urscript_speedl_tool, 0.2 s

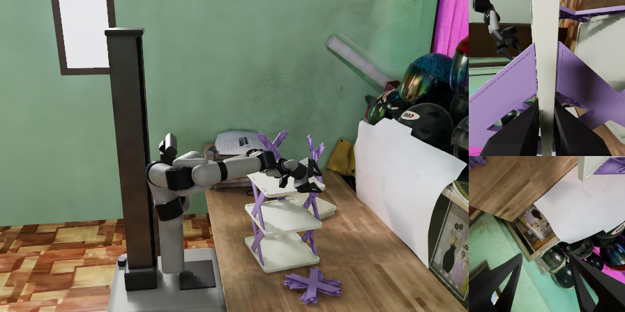R 301 636 1465, 78 55 30, 12 -60 79, 66. L 170 733 1829, 31 17 -94, -5 99 16, 15. Base. Camera 1079, 0 34 94, 100 0 0

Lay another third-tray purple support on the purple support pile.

speedl(in_tool([0.023, 0.281, -0.034, -0.60, -0.55, -0.58]), a=5) # right
rq_move(67) # right
speedl(in_tool([0.000, 0.000, 0.000, 0.00, 0.00, 0.00]), a=5) # left
rq_move(255) # left
set_base([0.000, 0.000, 0.00])
